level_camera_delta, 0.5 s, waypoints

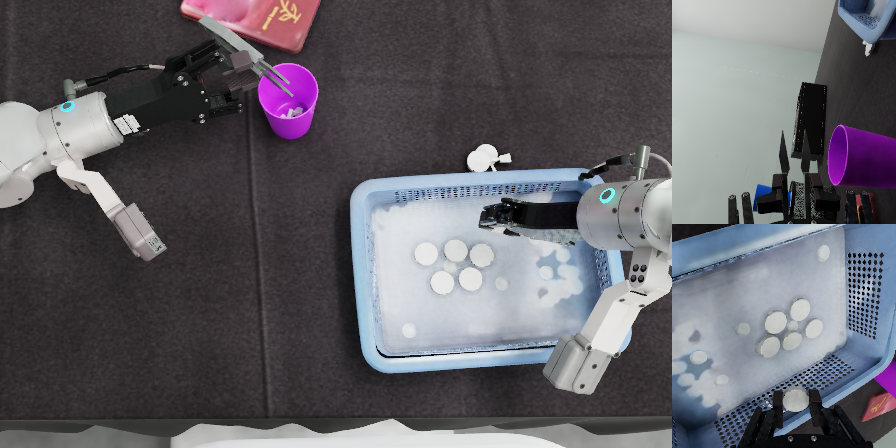R 185 770 199, -40 89 21, -89 -43 12, 25. L -77 725 344, 94 -7 35, 12 98 -13, 26. Camera 846, 2 97 25, 100 -2 0

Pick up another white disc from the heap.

R529530489491488477515 L500500500500500500498
